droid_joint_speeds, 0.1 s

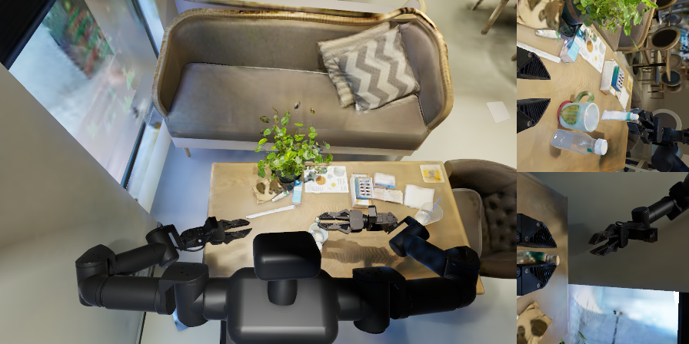R joints -32 -76 76 -95 -56 -41 53, 322 -169 236, 4 98 -17, 100 -3 2, 19. L joints -46 85 -94 -123 43 -17 -14, 298 116 201, 32 -87 -37, -94 -34 0, 24. Camera -82 37 1398, 47 3 -88, 3 -100 -2

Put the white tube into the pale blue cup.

[0.17, 0.59, 0.04, 0.78, 0.00, -0.38, 0.18, 1.00, 0.00, 0.00, 0.00, 0.00, 0.00, 0.00, 0.00, 0.76]
